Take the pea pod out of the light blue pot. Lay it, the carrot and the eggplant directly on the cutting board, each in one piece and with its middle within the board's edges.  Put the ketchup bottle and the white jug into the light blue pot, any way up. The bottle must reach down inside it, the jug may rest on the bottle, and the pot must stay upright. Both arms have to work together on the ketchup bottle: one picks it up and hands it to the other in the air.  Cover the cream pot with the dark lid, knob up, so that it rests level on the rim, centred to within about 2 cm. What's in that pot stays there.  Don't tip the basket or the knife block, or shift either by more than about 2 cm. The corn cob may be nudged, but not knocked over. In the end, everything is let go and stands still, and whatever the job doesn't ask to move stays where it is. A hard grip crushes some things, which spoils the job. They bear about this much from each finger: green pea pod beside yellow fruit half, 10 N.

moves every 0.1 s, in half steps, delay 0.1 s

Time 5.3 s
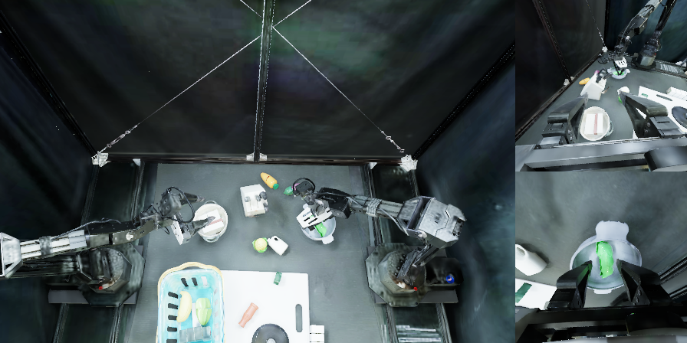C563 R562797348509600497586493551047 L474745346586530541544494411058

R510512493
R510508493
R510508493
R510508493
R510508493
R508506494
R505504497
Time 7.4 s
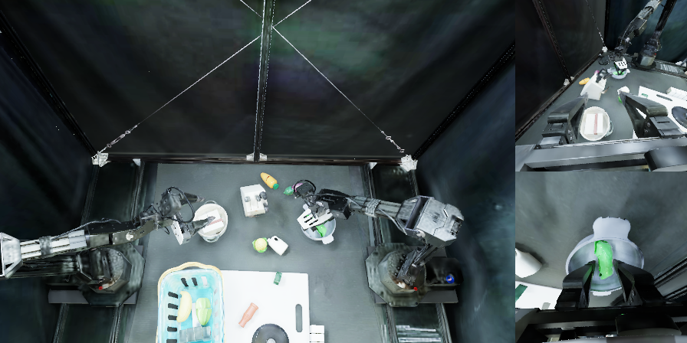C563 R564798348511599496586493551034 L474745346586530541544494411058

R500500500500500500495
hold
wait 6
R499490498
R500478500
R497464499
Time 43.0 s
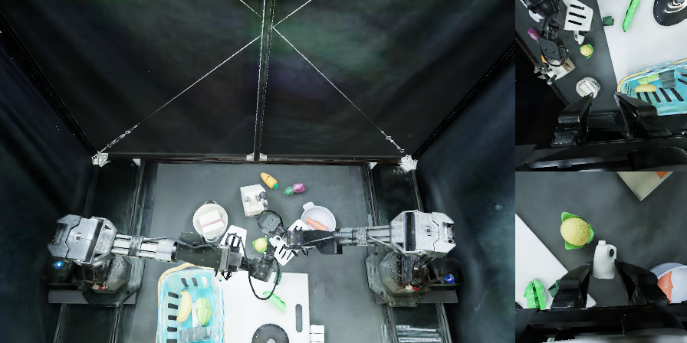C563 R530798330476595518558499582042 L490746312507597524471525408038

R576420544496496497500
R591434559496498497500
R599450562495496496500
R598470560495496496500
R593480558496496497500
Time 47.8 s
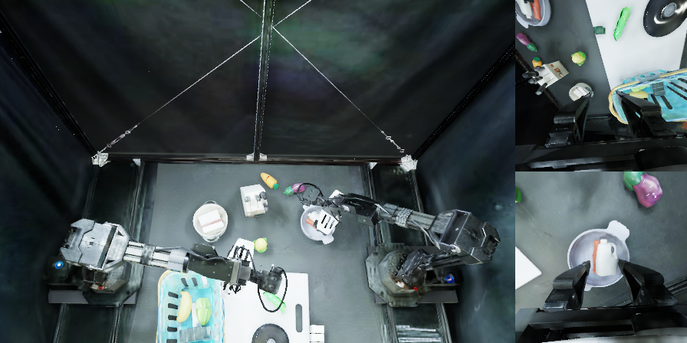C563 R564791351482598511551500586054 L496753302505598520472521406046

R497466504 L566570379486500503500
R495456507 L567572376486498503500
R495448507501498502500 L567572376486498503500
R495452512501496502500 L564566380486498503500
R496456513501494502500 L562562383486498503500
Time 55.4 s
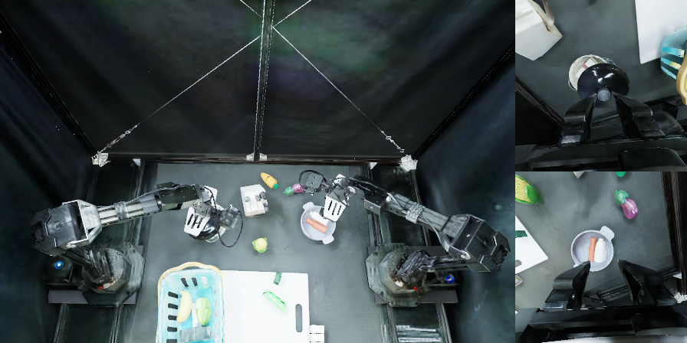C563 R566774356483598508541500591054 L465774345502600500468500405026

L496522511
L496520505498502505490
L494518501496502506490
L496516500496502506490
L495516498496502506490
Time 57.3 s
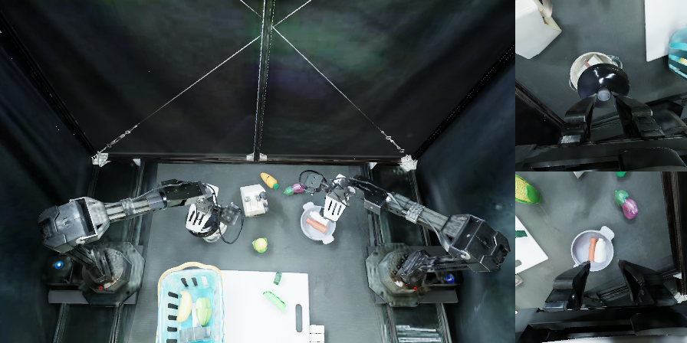C563 R566774356483598508541500591054 L465778348499600498467498406026

L522500511
L522498511
L522500509
L522500509
L521502510
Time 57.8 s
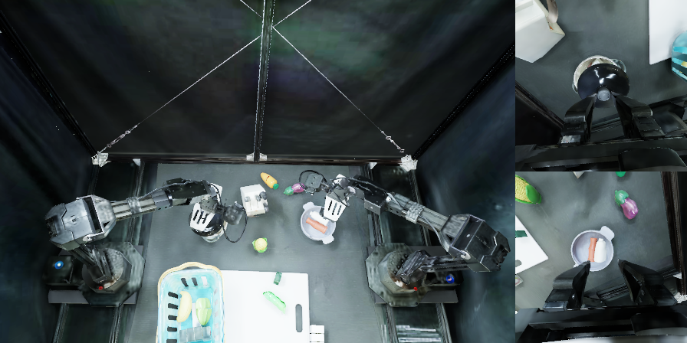C563 R566774356483598508541500591054 L468780349498600498467498406026

L515502508
L512502505
L508504503
L508504503
L505508502
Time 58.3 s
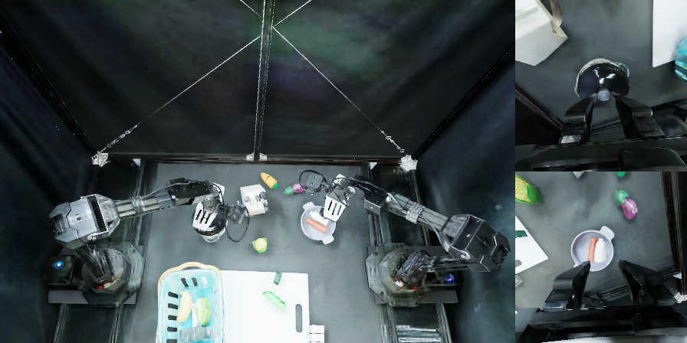C563 R566774356483598508541500591054 L469781350499600499467498406026

L503510501
L502512499
L502512499
L500512500
L500512500
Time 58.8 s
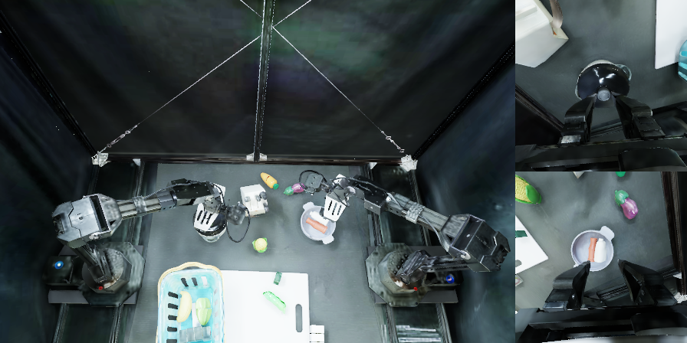C563 R566774356483598508541500591054 L470783351500600499467499406026

L499508498
L499506498
hold
hold
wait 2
R496504509499494498500 L500500500500500500515
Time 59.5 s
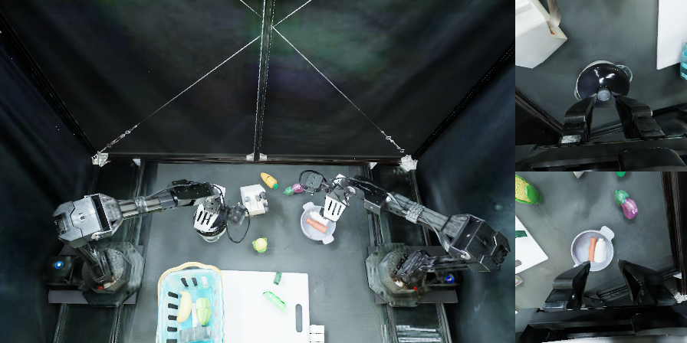C563 R566774356483598508541500591054 L470784351500600499467499406026

R490506516499488498500 L499500498500500500515
R479512533497478495500 L500500500500500500512
R473516548496470493500 L500498500
R462522566496460488500 L500488500
R454526577495452487500 L500478500
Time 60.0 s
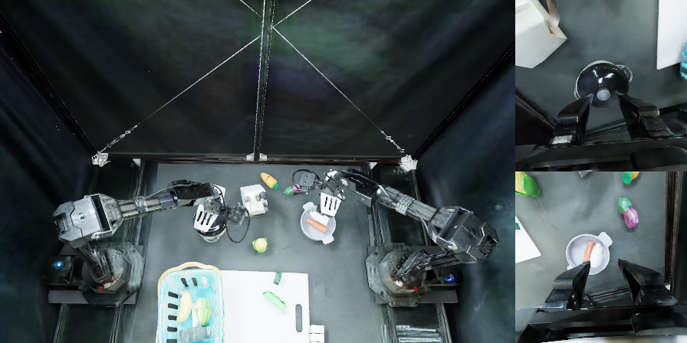C563 R562777361486599504525500597054 L470785350500600499467499406040

R451528584497446486500 L501460502
R452528583499444485500 L506442504
R458524575502450486500 L508436512504498494500
R461518569503456487500 L506440517504496494500
R471518553502464490500 L504442521502494495500
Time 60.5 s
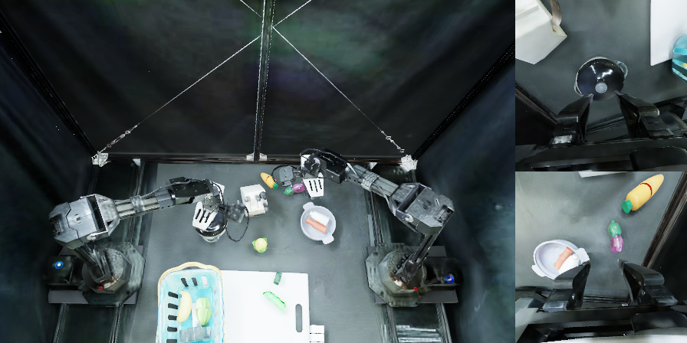C563 R553783376495600498488501599054 L469780350498600498467497406040

R478518540503470492500 L501442524502494495500
R486518525503480496500 L502446521504494494500
R491516513503486496500 L502454517504496494500
R495508507502494499500 L505466511504498494500
R496500505 L505474511
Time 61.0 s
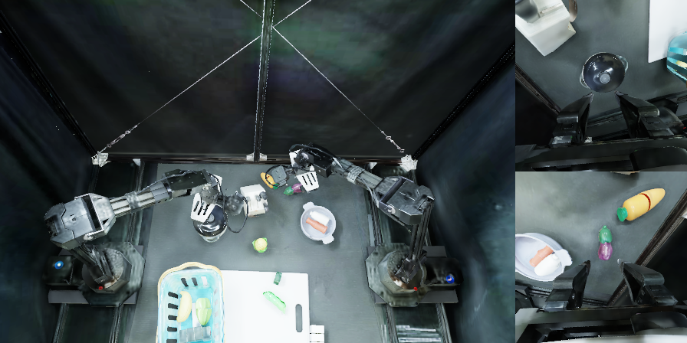C563 R550788384502600498467502594054 L468772353498600498471497404040

R493494504 L506478508
R495494503 L508480507
R494494501 L507480505
R496496500 L509480504
R496496500 L505486504
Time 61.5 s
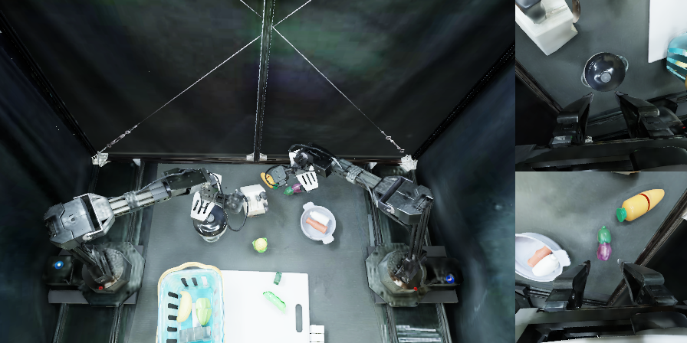C563 R550788385502600499467502594054 L468770354499600498471498404040

L504492503
L503496501
hold
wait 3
R500504500500506500500
R500508500500512500500
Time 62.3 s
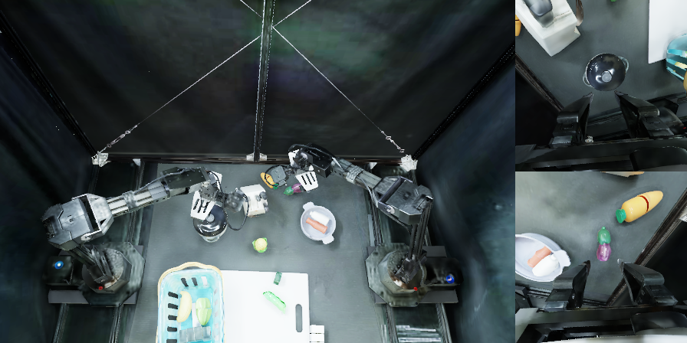C563 R549788385501600499467501594054 L469769354501600499471499404040

R501516502500518500500
R504524500500520500500
R504534500499518498500
R507544496496514497500
R509552495496508497500
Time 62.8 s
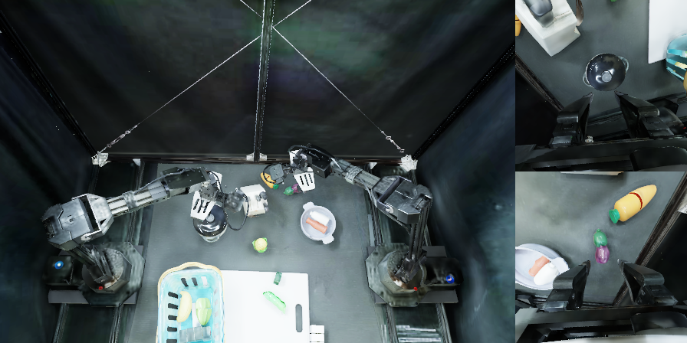C563 R548790386500600500478500597054 L469769354501600499471499404040

R509554495
R509550495
R511544495
R511530495
R511520495
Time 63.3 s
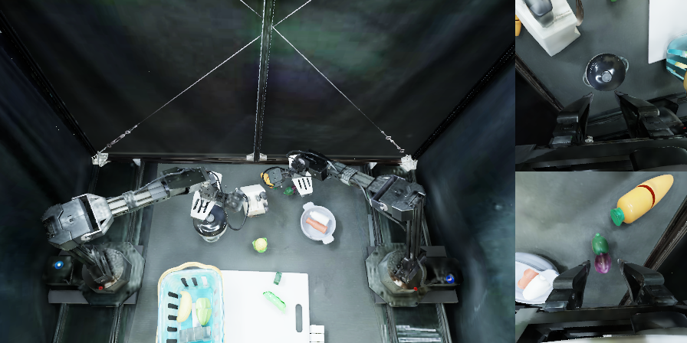C563 R548798386500600500479500598054 L469769354501600499471499404040

R511514495
R509512495
R508508498
R505504497
R504504500
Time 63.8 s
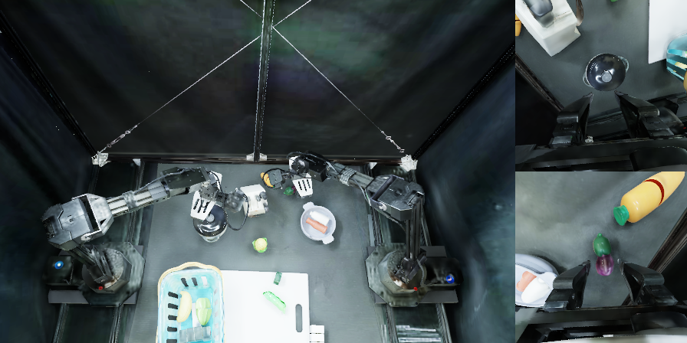C563 R549800385501600499480501598054 L469769354501600499471499404040

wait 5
R500500500500500500494
R500500500500500500494
R498498501500500500488
R500500500500500500488
R502500499500500500488
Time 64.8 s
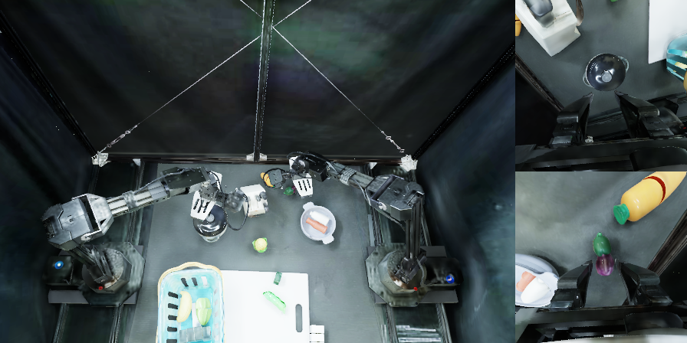C563 R549800385501600499480501598043 L469769354501600499471499404040

R502500499500500500488
R498498501500500500488
R498498501500500500488
R500500500500500500488
R500500500500500500488
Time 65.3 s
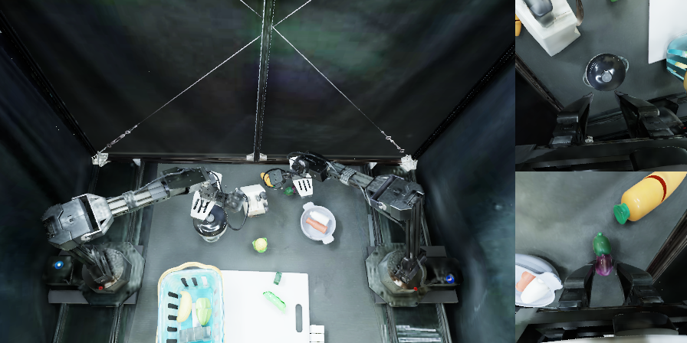C563 R549800385501600499480501598031 L469769354501600499471499404040

R500500500500500500494
R500500500500500500494
R500500500500500500494
R500500500500500500504
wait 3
R500486500
R499470498500502500500
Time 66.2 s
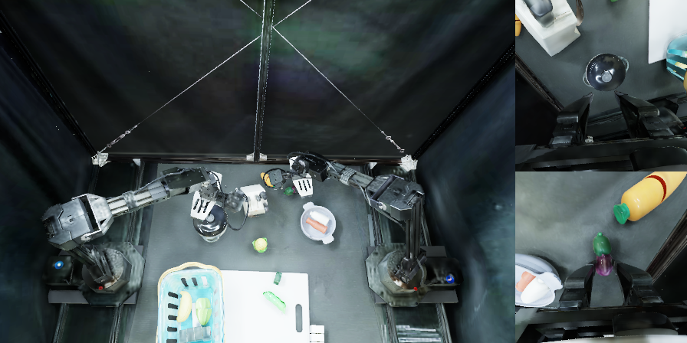C563 R549800385501600499480501598031 L469769354501600499471499404040

R495444489501508502500
R487420484504512503500
R477412464505514504500
R469416444505516504500
R460428408504520507500
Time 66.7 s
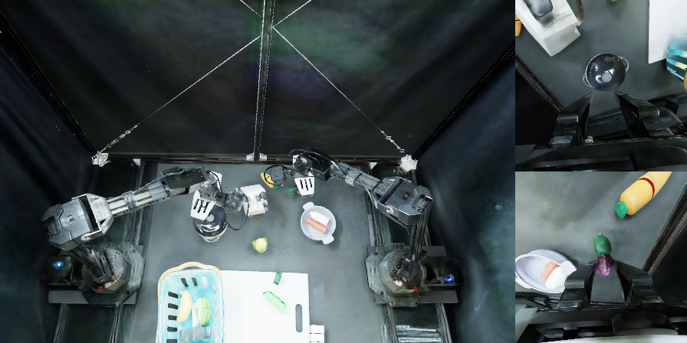C563 R550790380503600498491503600031 L469769354501600499471499404040

R458442382503524505500
R454458362503524505500
R454466353502524504500
R456476347502526504500
R459482348502526504500
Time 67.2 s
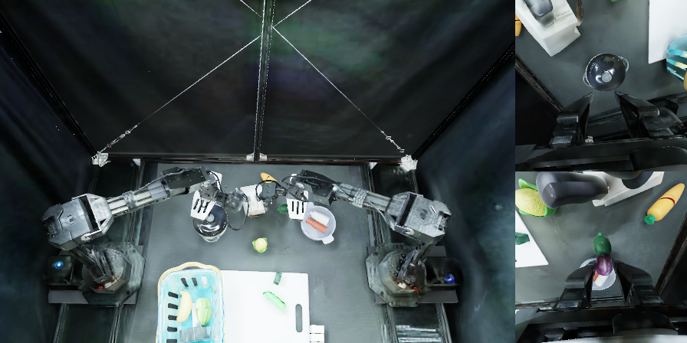C563 R541781354500600499514501599031 L469769354501600499471499404040

R460492350502528504500
R460498350502528504500
R454504353503528501500
R450508353503526501500
R441514357503524501500
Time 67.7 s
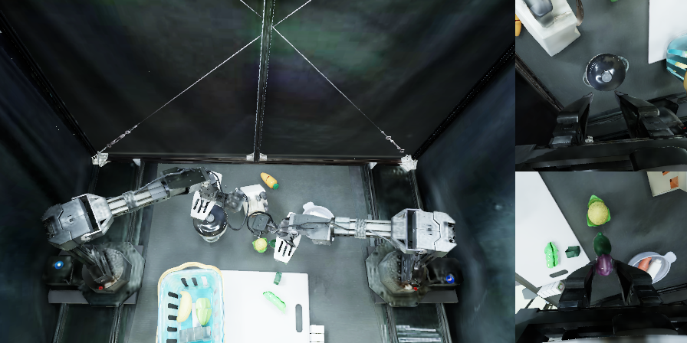C563 R532781321500600500540500592031 L469769354501600499471499404040

R435518360500524500500
R435524367500524500500
R436526373500524500500
R443532392500522500500
R452536410501520502500
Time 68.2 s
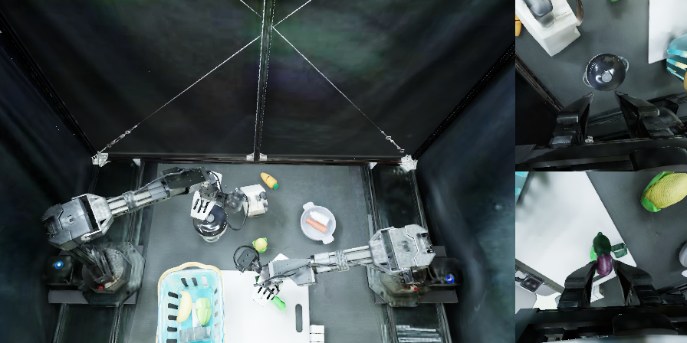C563 R520787292502600501560498580031 L469769354501600499471499404040

R466544437499516503500
R472548458499512503500
R481538476499506503500
R486530487
R488512490
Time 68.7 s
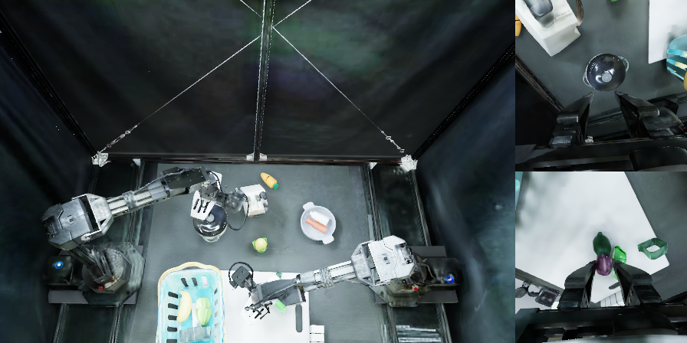C563 R515797282504600500569498572031 L469769354501600499471499404040

R492504493
R495498494
R495496494
R496496493
R496496493
R495496494
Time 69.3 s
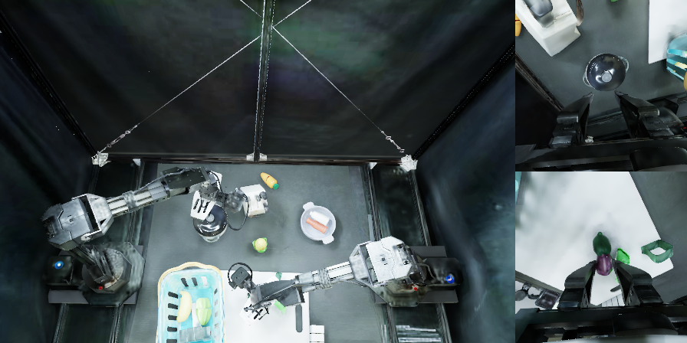C563 R515798282503600500569498572031 L469769354501600499471499404040

R495496496
R495496498
hold
hold
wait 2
R500500500500500500523
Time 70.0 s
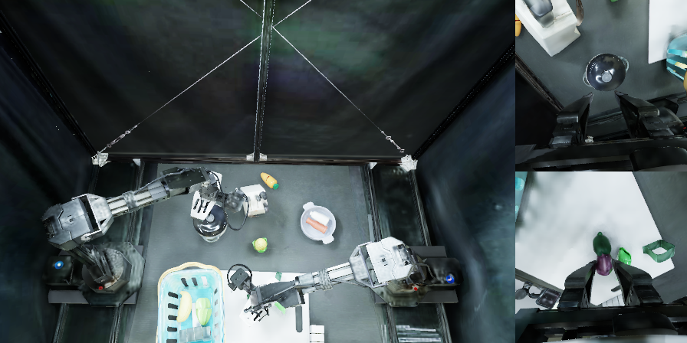C563 R514798281502600500568499573031 L469769354501600499471499404040

R502500499500500500523
R502500499500500500515
hold
hold
hold
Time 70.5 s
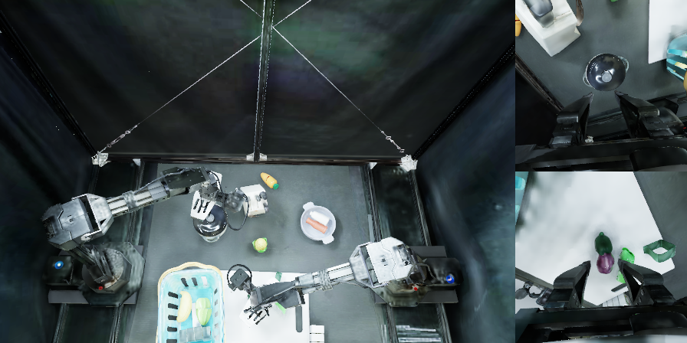C563 R514798281502600500568499573053 L469769354501600499471499404040

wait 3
R501488502
R501476502
R501464506501500502500
R496450511501500506500
R498444528503498510500
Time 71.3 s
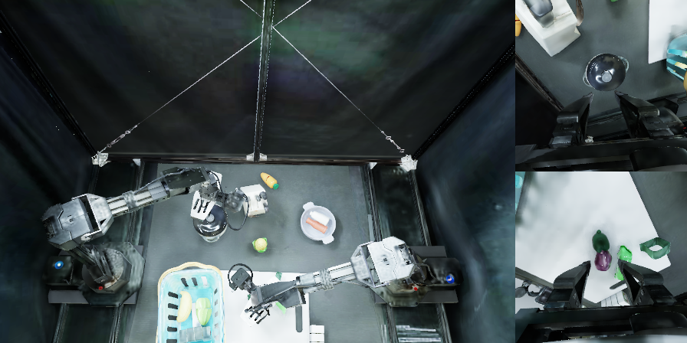C563 R515796281503600501568498573053 L469769354501600499471499404040

R504444547504498512500
R515456582505496513500
R523466612505498515500
R531476637508498516500
R538482649508496516500
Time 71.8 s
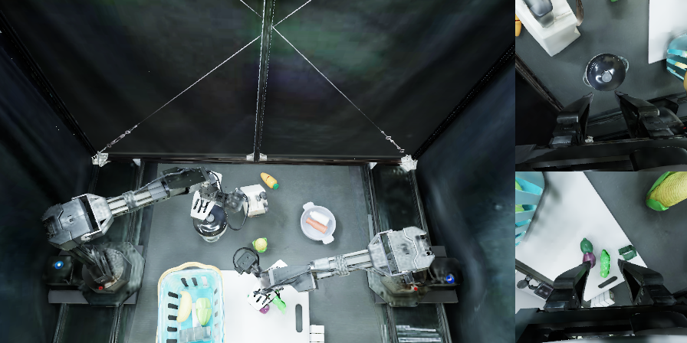C563 R517787295493600504565502576053 L469769354501600499471499404040

R544490653508496516500
R547496654509496518500
R549496650507496519500
R550498647507494519500
R543498651507496519500
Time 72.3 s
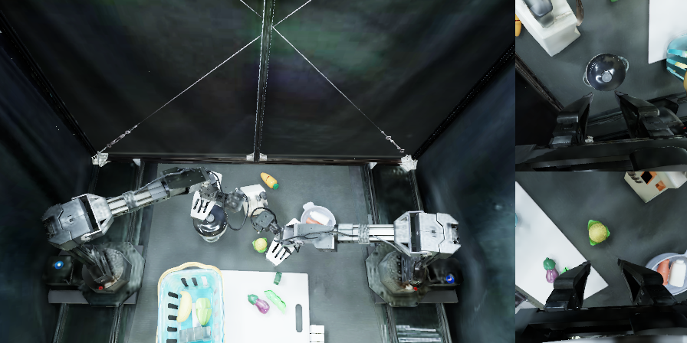C563 R526784327480598509560505580053 L469769354501600499471499404040

R537500652507496519500
R520498654506498517500
R508496653505500515500
R493498649505502513500
R483500648505502513500
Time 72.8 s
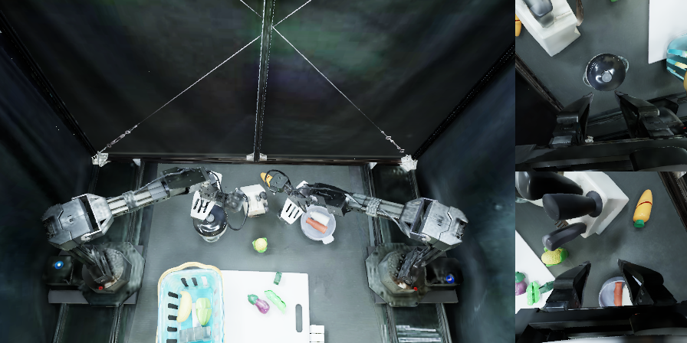C563 R532783360467594513555508583053 L469769354501600499471499404040

R479504634504502512500
R477504622505504511500
R477512595505504509500
R476518577505502509500
R481524550503502505500
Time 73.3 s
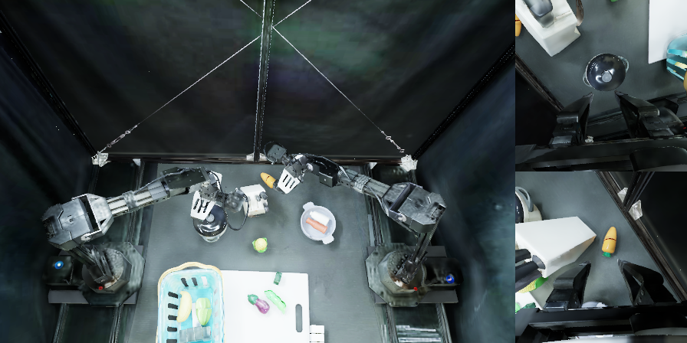C563 R527784385460590516555509583053 L469769354501600499471499404040

R485524532
R492514520
R496508513
R497502513
R498500510
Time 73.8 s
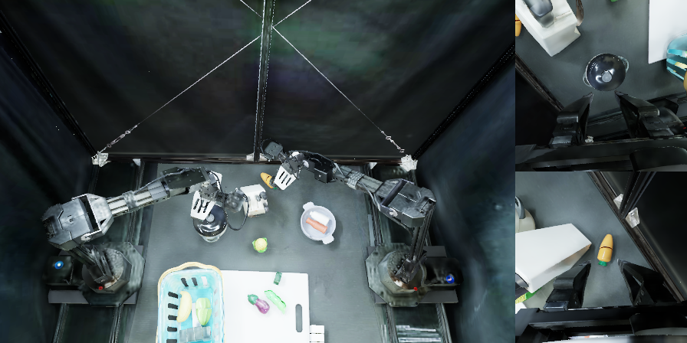C563 R525788389459590517555509583053 L469769354501600499471499404040

R499500512
R500500509
R499500507
R501500506
hold
hold
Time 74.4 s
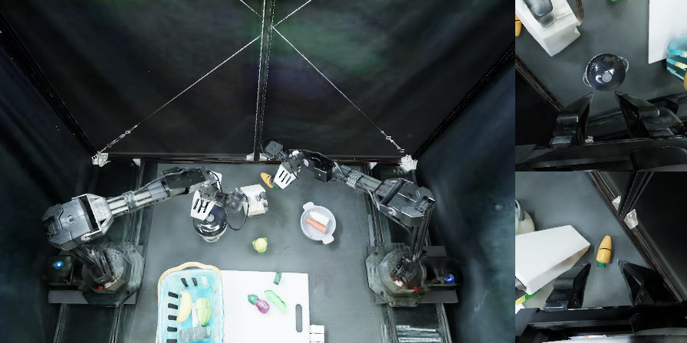C563 R525788390459589517555509583053 L469769354501600499471499404040

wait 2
R497512499501502502500
R495524496
R493540495500504500500
R495550494
R492554493
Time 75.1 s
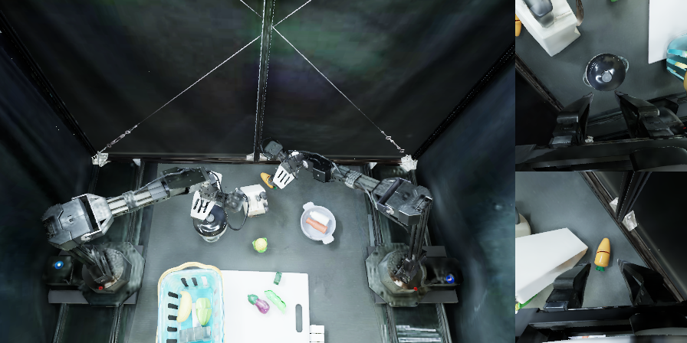C563 R524791391458588520557509582053 L469769354501600499471499404040

R489552492
R489546492
R491538491
R491522491
R494510492
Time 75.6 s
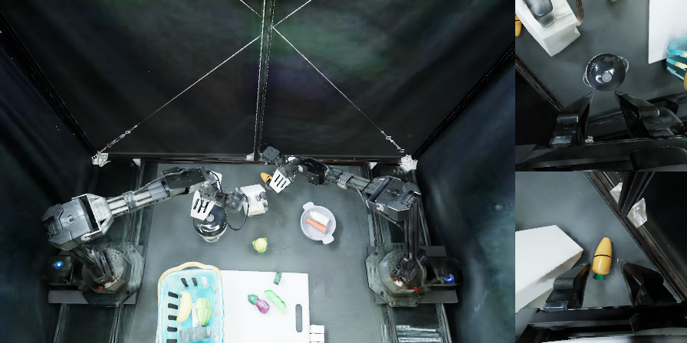C563 R522800392459589519558509581053 L469769354501600499471499404040

R495502491
R494500492
R495500491
R495500491
R496500493
R498500496
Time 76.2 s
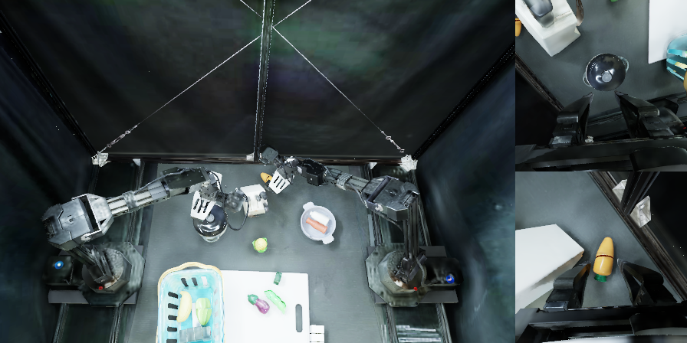C563 R522801391459589519557509581053 L469769354501600499471499404040

hold
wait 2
R502500499499500498494
R502500499499500498494
R500500500500500500488
R498498501501500502488
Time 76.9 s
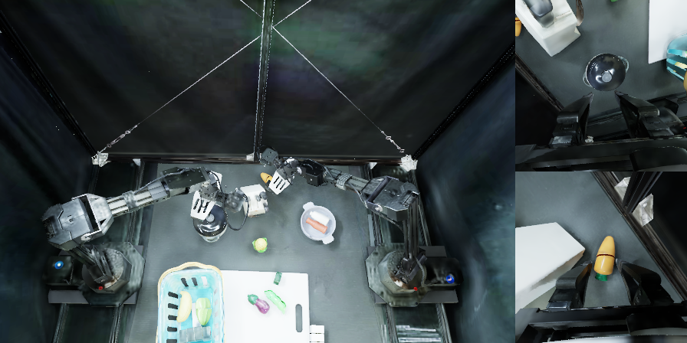C563 R522801391459589518557509582046 L469769354501600499471499404040

R498498501501500502488
R500500500500500500488
R500500500500500500488
R500500500500500500488
R500500500500500500488
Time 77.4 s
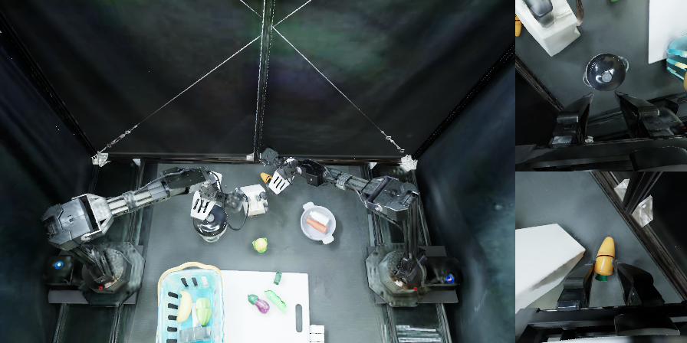C563 R522801391459589519557509582033 L469769354501600499471499404040

R500500500500500500494
R500500500500500500494
R499500498500500500494
R500500500500500500504
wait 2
R504488498
R509474495
R518454482500496500500
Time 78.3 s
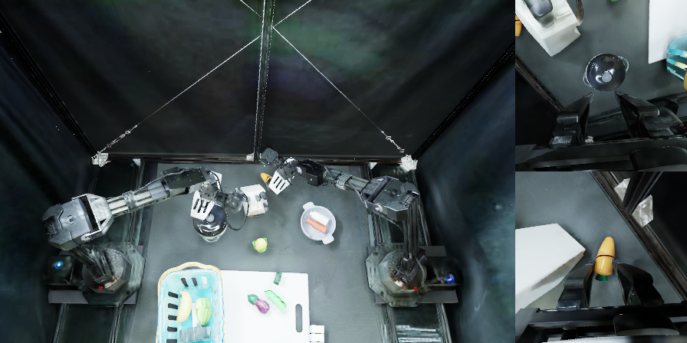C563 R522801391459589519557509582032 L469769354501600499471499404040

R525436469
R534438443502494499500
R540446424502490499500
R542458389502488499500
R544466370502486499500
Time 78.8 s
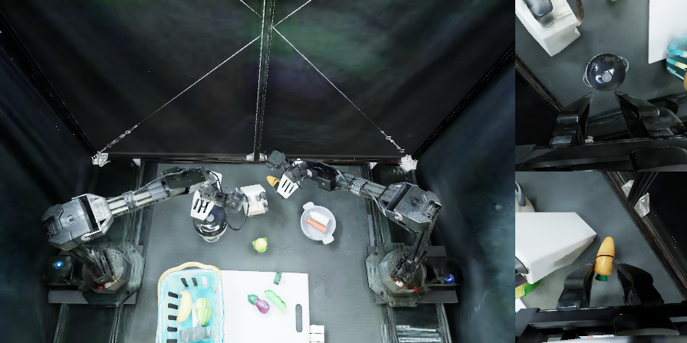C563 R527790383458589518554508584032 L469769354501600499471499404040

R537470360502486499500
R529474359502486499500
R509474368502484499500
R491474377503482501500
R464472381501482502500
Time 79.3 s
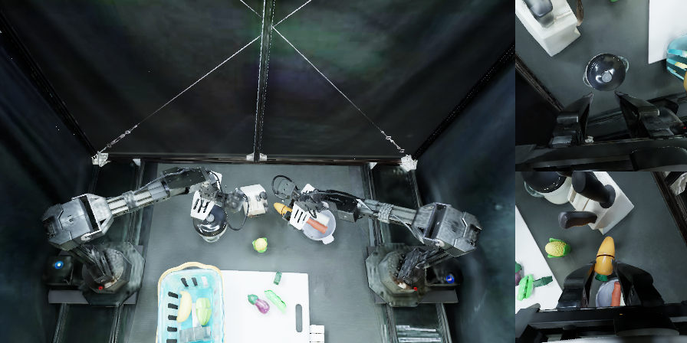C563 R533781351456589515544507590032 L469769354501600499471499404040

R445472382500480500500
R425482383499478498500
R409490387500476500500
R403512390500478500500
R403528390499480498500
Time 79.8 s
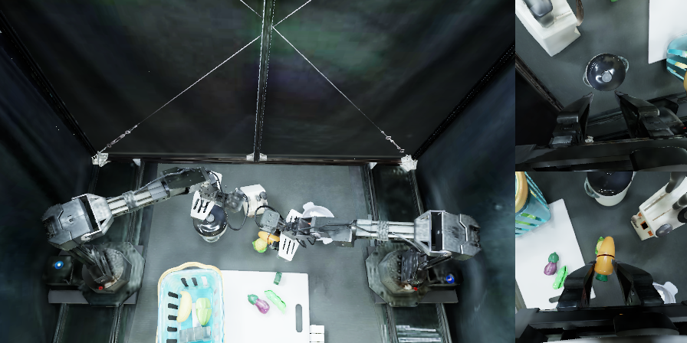C563 R519776325453588507529508595032 L469769354501600499471499404040

R407544397499480498500
R412556401499480498500
R426564421499482498500
R438568435499482498500
R459566458499486498500
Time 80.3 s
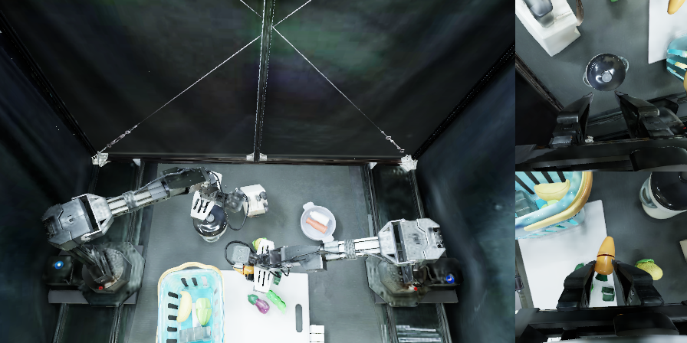C563 R501787304454589499514508599032 L469769354501600499471499404040

R473566473499490498500
R485550488
R490536494
R494520496
R495510498
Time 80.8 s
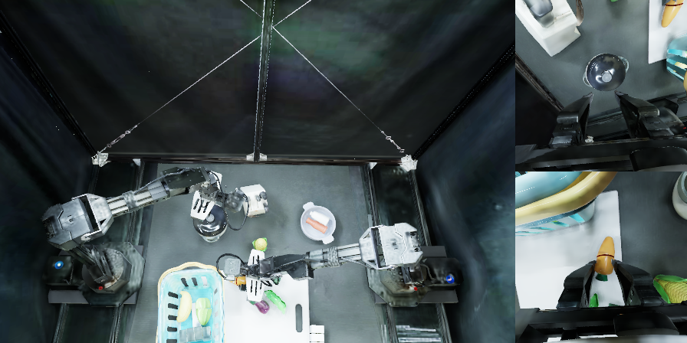C563 R497798300455589496509508599032 L469769354501600499471499404040

R497506499
R497504499
R497504499
R497504499
hold
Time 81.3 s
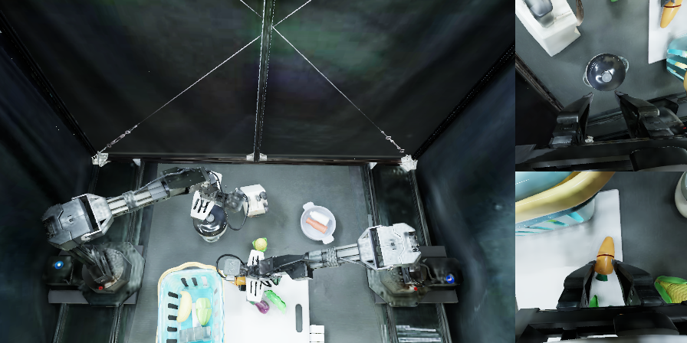C563 R497799300455589496509508599032 L469769354501600499471499404040

hold
hold
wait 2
R499498498500500500518
R499498498500500500518
R500500500500500500512
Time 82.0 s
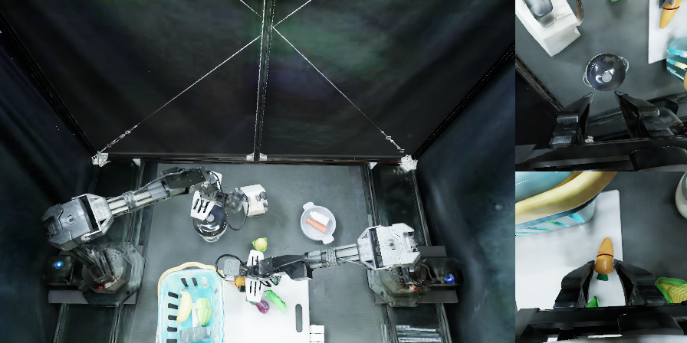C563 R496799299455589496509508599043 L469769354501600499471499404040

hold
hold
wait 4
R503490501
R503480501
R501466502
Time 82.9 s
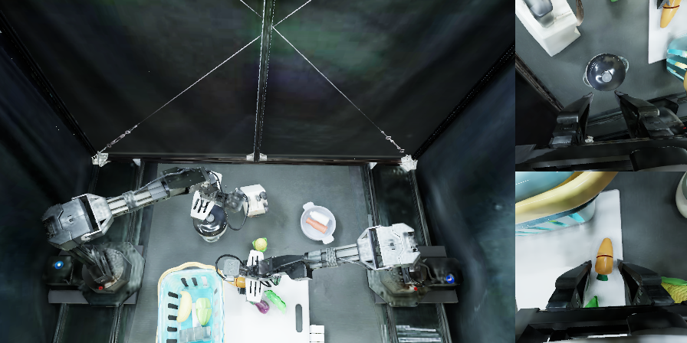C563 R497799299456590496509508599049 L469769354501600499471499404040

R497452504
R494440505
R493436508
R494434505
R494438501
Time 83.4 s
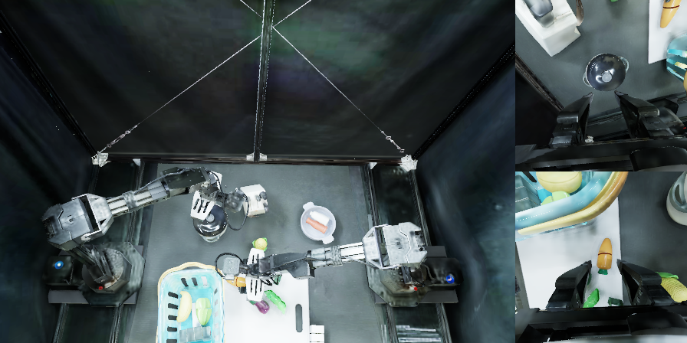C563 R497793299457590496508508599049 L469769354501600499471499404040

R496446500
R495452503
R496464502
R495474503
R495480503
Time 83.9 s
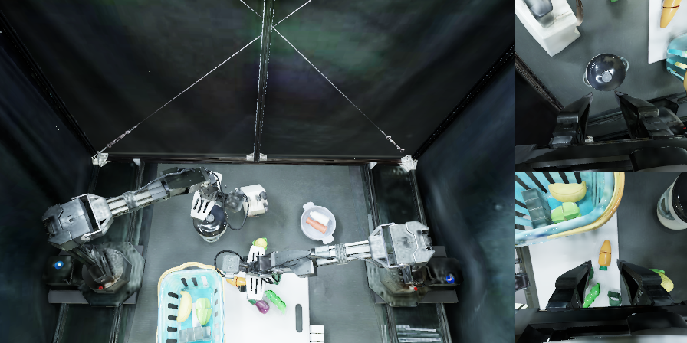C563 R497785299457590496508508599049 L469769354501600499471499404040

R495484503
R496484502
R496484502
R496486502
R496492502
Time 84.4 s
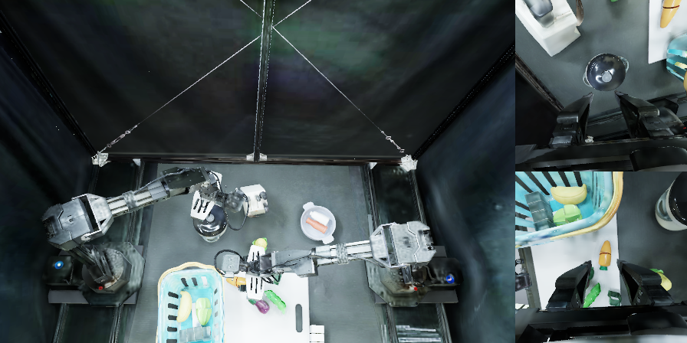C563 R497783299456590496508508599049 L469769354501600499471499404040

R498494501
R498496501
hold
hold
hold
